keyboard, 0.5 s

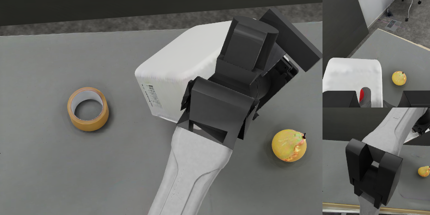R 149 644 370, 51 63 59, 65 17 -74, 17. Camera 968, 0 89 46, 100 0 0

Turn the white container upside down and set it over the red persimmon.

> d24 f107 w11 i11 e4 j16 x17
